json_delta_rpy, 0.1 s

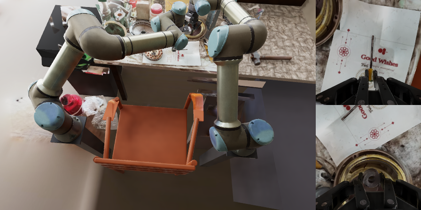R 760 -188 46, -1 0 -100, 50 87 -1, 42. L 587 -85 37, 1 -2 -100, -97 -23 0, 12. Camera -258 -27 984, 41 2 -91, 7 -100 1

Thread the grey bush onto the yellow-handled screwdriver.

{"right": {"position": {"x": -5.4, "y": 3.4, "z": 14.5}, "rotation": {"roll": 1.7, "pitch": -0.8, "yaw": 5.5}, "grip": 0.03}, "left": {"position": {"x": 1.3, "y": -1.7, "z": 6.0}, "rotation": {"roll": -3.8, "pitch": -1.3, "yaw": 3.3}, "grip": 0.00}}
